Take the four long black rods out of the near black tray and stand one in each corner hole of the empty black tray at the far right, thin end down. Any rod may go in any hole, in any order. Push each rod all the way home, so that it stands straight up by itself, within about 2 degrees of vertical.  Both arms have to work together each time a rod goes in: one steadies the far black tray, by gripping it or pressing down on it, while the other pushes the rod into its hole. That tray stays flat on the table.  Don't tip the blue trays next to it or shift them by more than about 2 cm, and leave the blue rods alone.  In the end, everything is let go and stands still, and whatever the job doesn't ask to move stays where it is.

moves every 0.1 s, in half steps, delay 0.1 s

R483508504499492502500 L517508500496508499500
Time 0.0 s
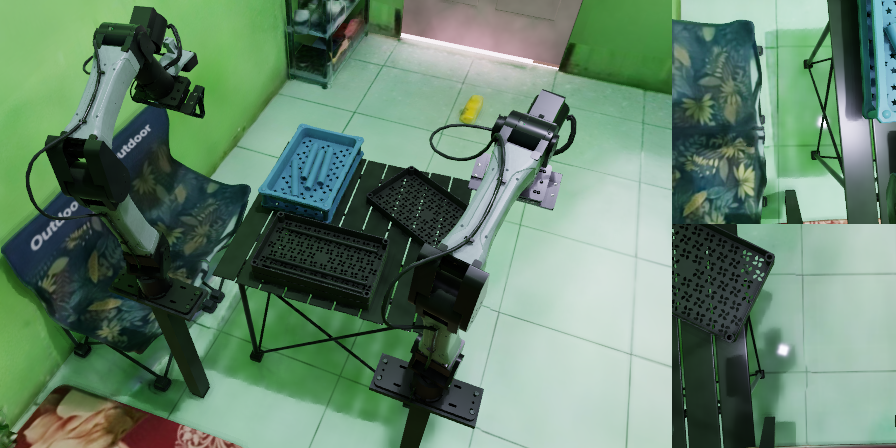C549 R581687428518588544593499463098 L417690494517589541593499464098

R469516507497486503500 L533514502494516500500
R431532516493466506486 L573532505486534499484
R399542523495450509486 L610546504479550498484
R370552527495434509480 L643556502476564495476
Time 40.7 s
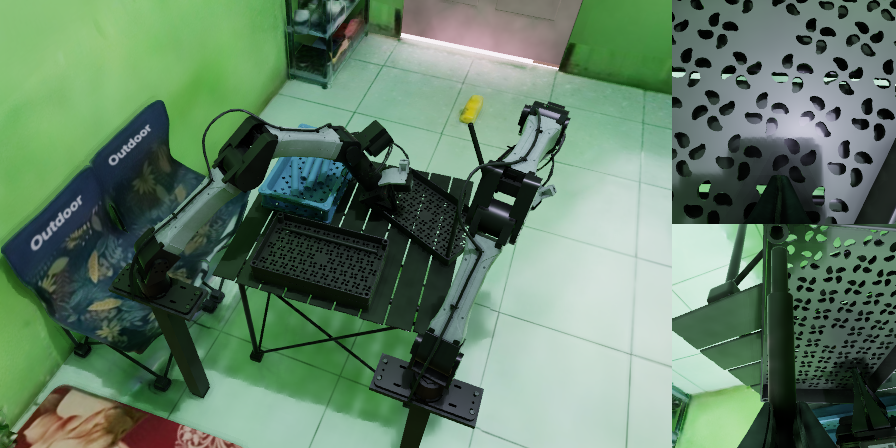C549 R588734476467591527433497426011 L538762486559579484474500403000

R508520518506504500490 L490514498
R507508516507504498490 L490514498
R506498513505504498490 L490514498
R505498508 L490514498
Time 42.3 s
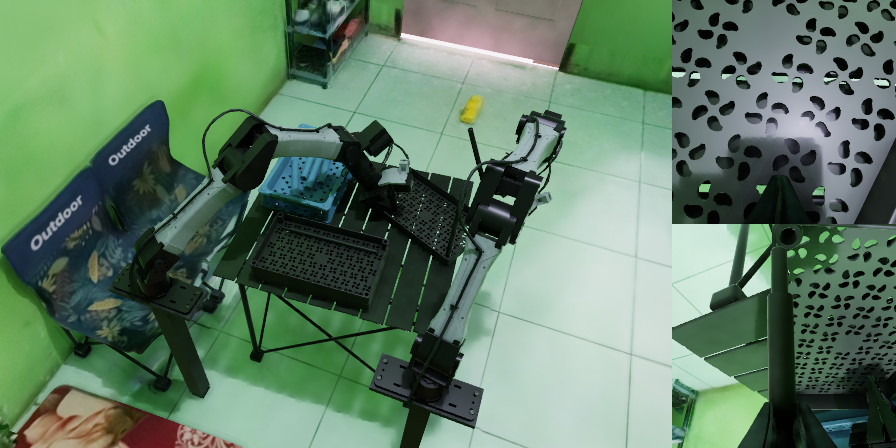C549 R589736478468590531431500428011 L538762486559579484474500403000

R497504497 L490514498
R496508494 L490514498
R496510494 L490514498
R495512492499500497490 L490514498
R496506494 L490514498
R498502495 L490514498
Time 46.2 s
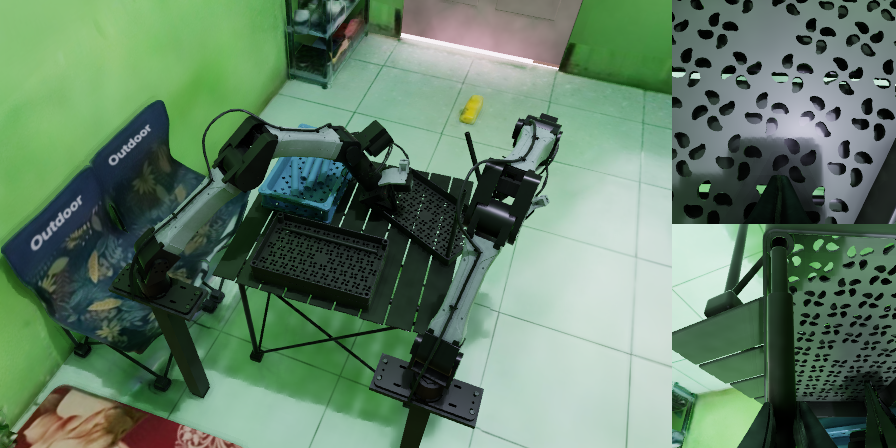C549 R588738477469590530431500428011 L538762486559579484474500403000

R500534500493500506490 L490514498
R499534502493500506490 L490514498
R497532501493500506490 L490514498
R497530501494500504490 L490514498
R497526501494500504490 L490514498
R497526501494500504490 L490514498
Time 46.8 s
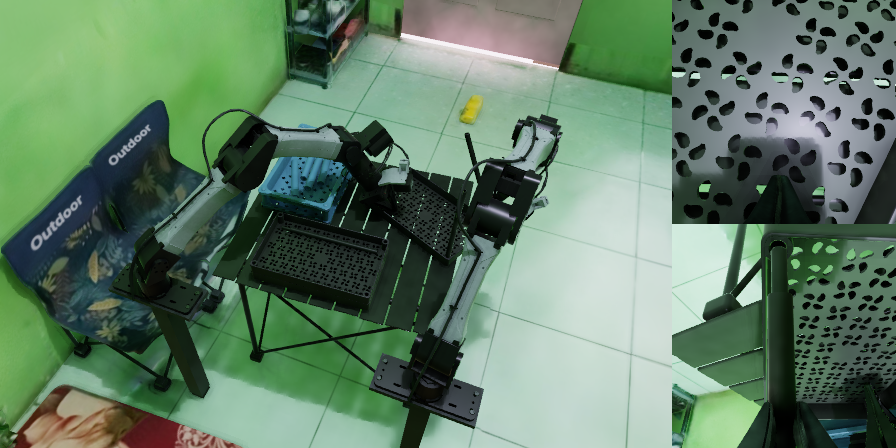C549 R588739477469590530431500428011 L538762486559579484474500403000

R497526501494500504490 L490514498
R497524501496500505490 L490514498
R499514502 L490514498
R498512499 L490514498
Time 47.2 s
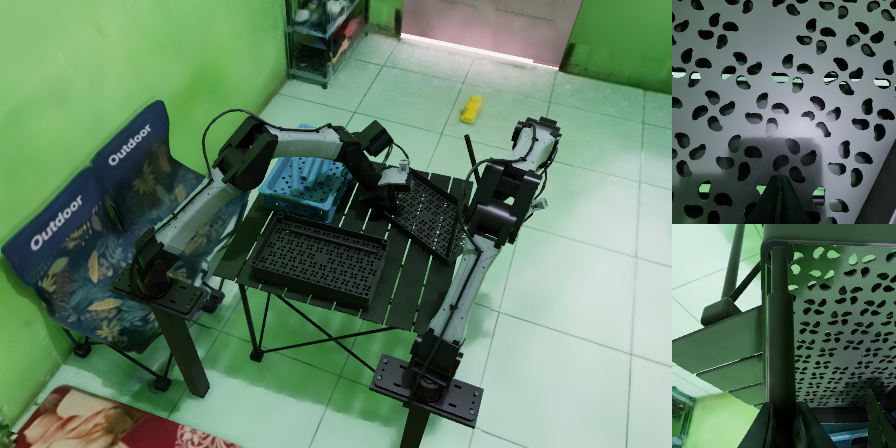C549 R588741478468590529431498428011 L538762487559579484474500403000

R499510497 L490514498
R499506497 L490514498
R499506497 L490514498500498506500
R499506497 L490514498500498506500
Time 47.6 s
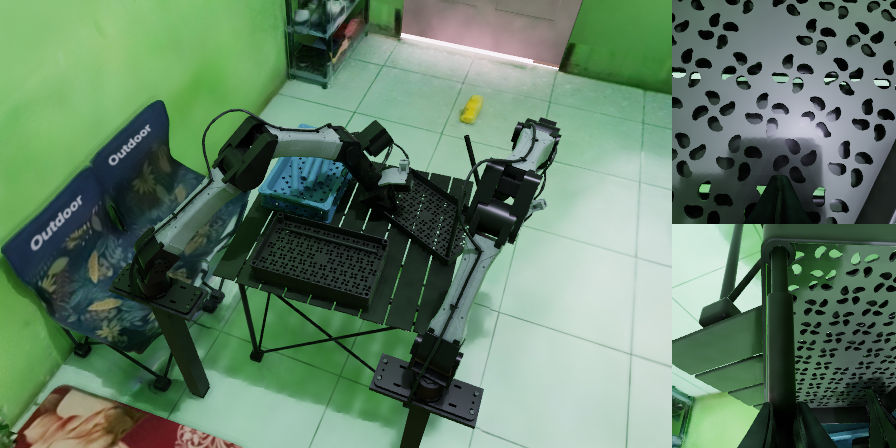C549 R588742478467590529431498428011 L538762487559579484474500403000

R500506496 L490514498
R499506497 L490514498500500506500
R499506497 L490514498500498506500
R499506497 L490514498500498506500
R499504497 L490514498
R499504497 L490514498500498506500
R499504497 L490514498
R498506499 L490514498500498506500
R498508499500500504490 L490514498500498506500
R499508497507500509490 L490514498500498506500
R501508496511500515490 L490514498
R505508491520498521490 L490514498500498506500
R507506488524496522490 L488516498500500506500
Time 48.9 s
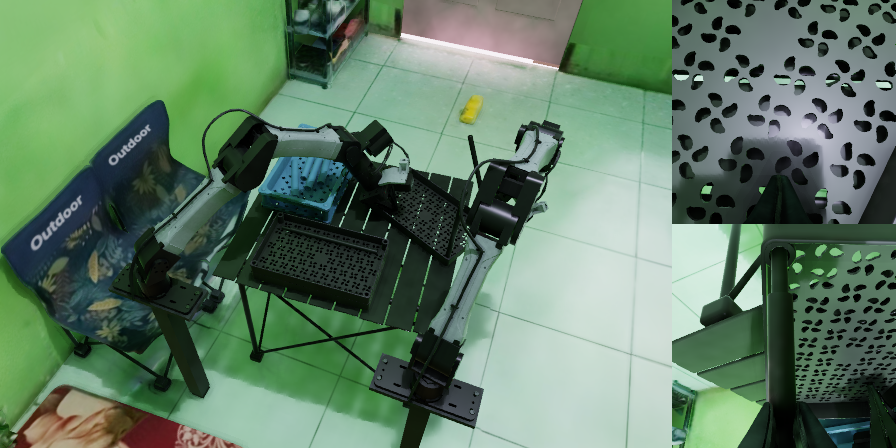C549 R589742478462586533429496429011 L539761487560579485474500403000

R508504484527496523490 L487518495497500507500
R507504481529494524490 L487518495497500507500
R508508479530494522490 L487518495497498507500
R508512479530494522490 L487518495497498507500
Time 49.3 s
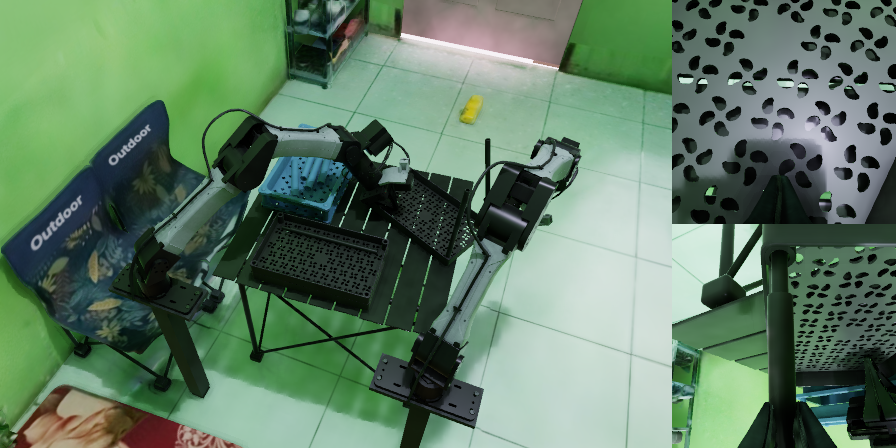C549 R592742475450573546429496430011 L539761487560579485474501403000

R507514481526492516490 L487518495497500507500
R505518482521492512490 L487518495497500507500
R502520488517492507490 L487518495497500507500
R502522490514494503490 L489516496497500507500
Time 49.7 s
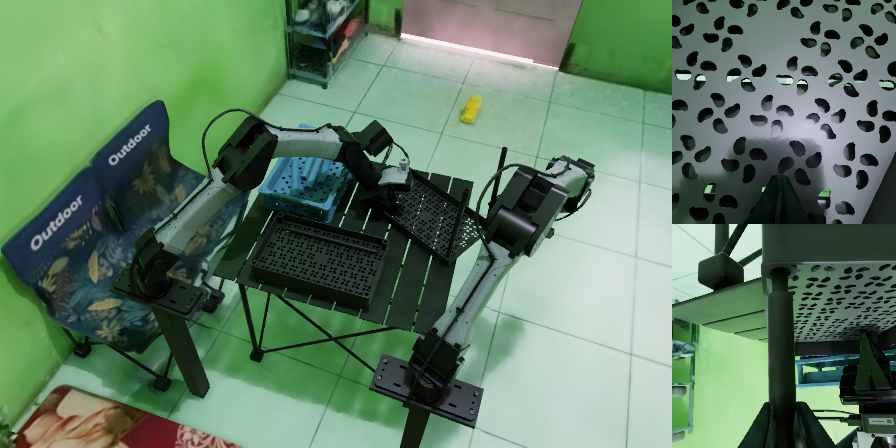C549 R593743473442561554430496429011 L538762487559579484475500403000

R500518494507496498490 L491514496500500506500
R500514496503496497490 L491514496500500506500
R498506499504496495490 L493514497500500506500
R497500501504496495490 L492514499500498506500
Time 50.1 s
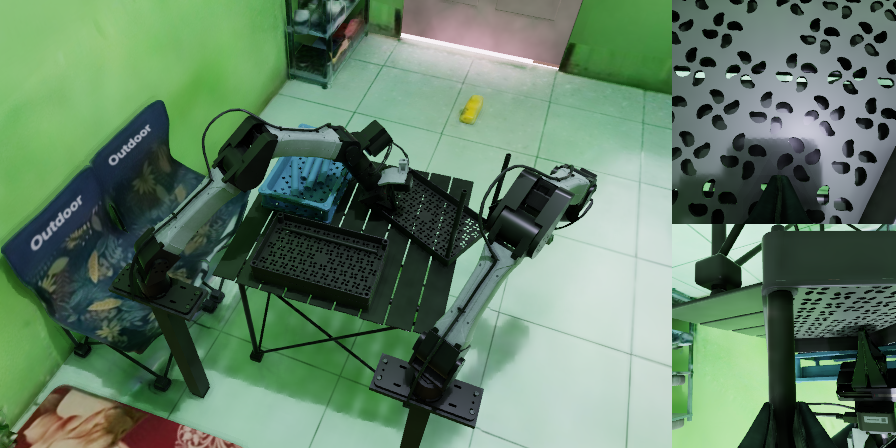C549 R594745472441559555430497429011 L538762487559579484474499403000

R497500501504496495490 L493514497500498506500
R497500501504496495490 L493514497500500506500
R497502501504496495490 L493514497500500506500
R497502501504496495490 L492514499500500506500
R497500501504496495490 L493514497500500506500
R497500501504496495490 L493514497500498506500
R497502501502498494490 L493514497500498506500
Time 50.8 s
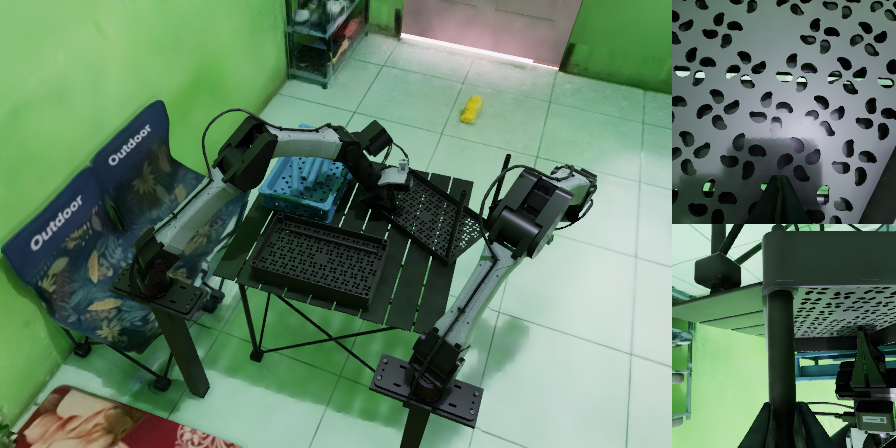C549 R594745472441559555431498428011 L538762487559579484474499403000

L492514499500500506500
L493514497500500506500
L493516497500500506500
L493516497500498506500
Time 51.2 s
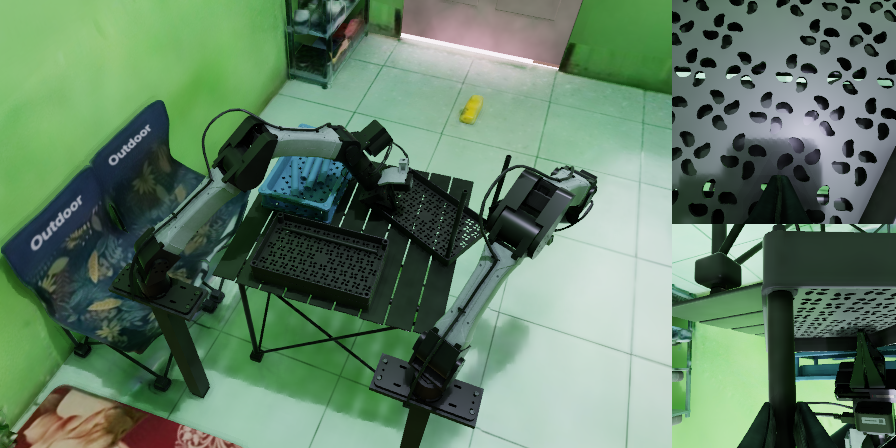C549 R594745472441558556431498428011 L538761487559579484474499403000

L492516499500498506500
L492516499500500506500
R499496502501498498535 L496492499501500503500
R500494500502500501535 L500470500500500500500
R499492502504500501526 L502448501
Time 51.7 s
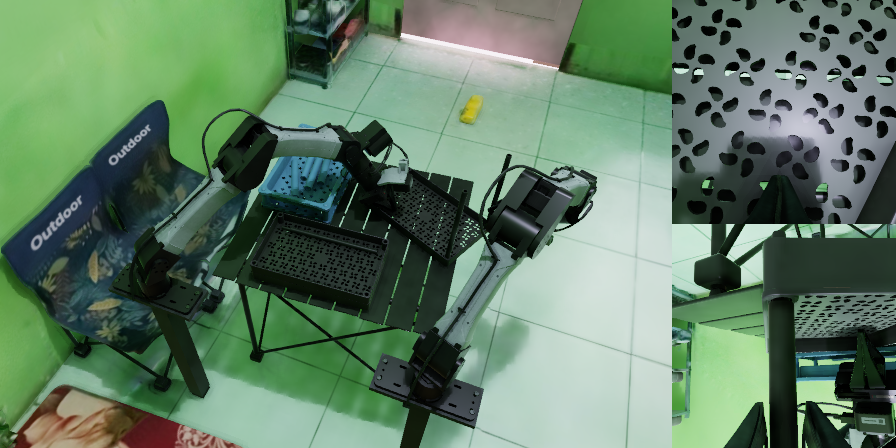C549 R593746472440558555431497428031 L538762487558580484475499403000

R504480501 L502430501
R516458498508502497500 L507422503
R526442489508502497500 L518412509506500490500
R542420474508502497500 L529412513509502482500
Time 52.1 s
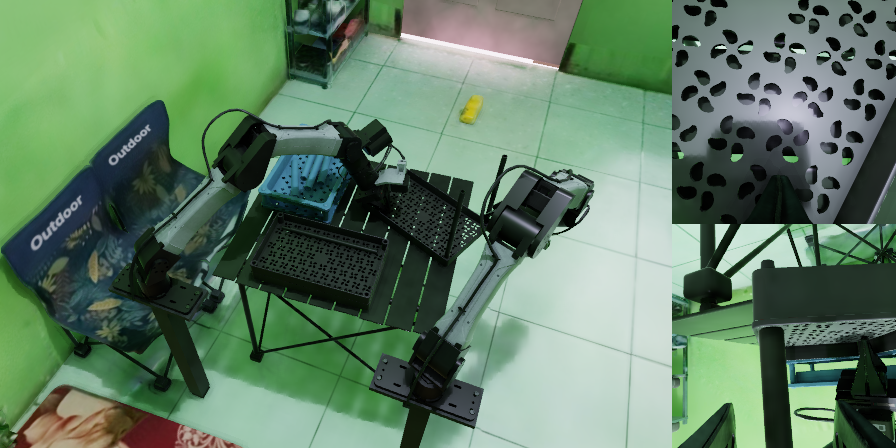C549 R592748470438558553432494427044 L533762485550584481476492403000

R557398464510502495500 L538412517511502476500
R557402464510502495500 L546412520513502473500
R539418466507500498500 L550412521513502471500
R515446478 L551412522514502469500
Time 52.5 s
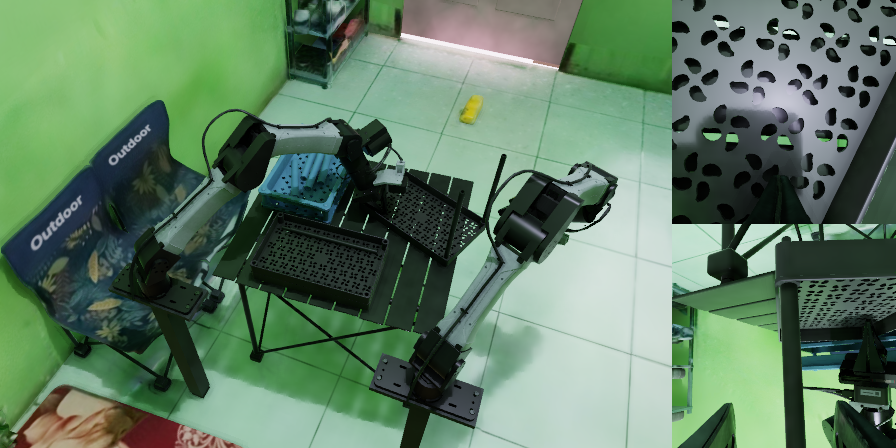C549 R601737466441558556430498428044 L531762484547586480477490403000

R502460488 L551412522514502469500
R500466494 L550416521514502469500
R505464498505502498500 L546422520512502470500
R508464501506502496500 L537416514509502476500
